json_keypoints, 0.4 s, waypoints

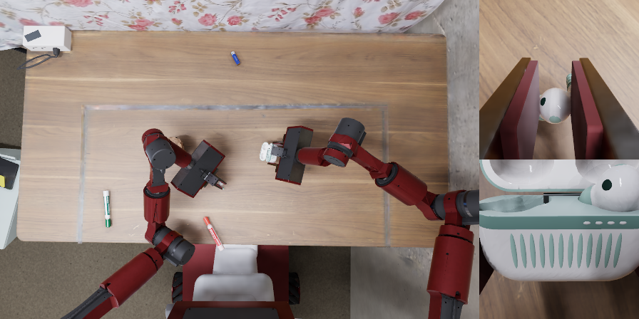R 498 -133 76, 9 38 -92, 97 -24 0, 61. L 403 43 61, -40 -55 -73, -80 60 -1, 13. Camera 428 -20 1049, 5 0 -100, 0 -100 0
{"right": {"points": [486.7, -178.7, 186.0, 458.8, -123.1, 75.7, 537.2, -142.1, 75.8]}, "left": {"points": [451.9, 109.1, 149.4, 390.2, 53.4, 61.3, 416.5, 33.5, 61.7]}}

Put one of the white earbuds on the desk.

{"right": {"points": [485.1, -173.7, 191.0, 477.0, -123.0, 80.7, 515.5, -132.4, 80.7]}, "left": {"points": [441.9, 113.2, 121.3, 384.7, 56.6, 31.7, 400.3, 44.1, 31.9]}}
